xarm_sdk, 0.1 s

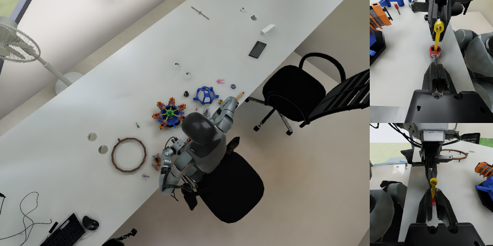R 103 -7 54, 12 95 -28, 99 -13 0, 5. L 107 42 26, -6 -81 -58, -100 7 1, 0. Camera -76 196 1235, 23 -20 -95, -68 -74 -1
right.set_servo_cartesian([103.2, -6.7, 53.6, 179.9, -73.7, 82.6])
right.set_gripper_position(54)
left.set_servo_cartesian([107.3, 42.0, 26.2, 179.1, -54.3, -93.3])
left.set_gripper_position(0)

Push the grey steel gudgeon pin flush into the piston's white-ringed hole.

right.set_servo_cartesian([102.9, -6.7, 53.5, 180.1, -73.7, 82.5])
right.set_gripper_position(0)
left.set_servo_cartesian([108.0, 41.6, 23.5, 180.2, -53.7, -94.0])
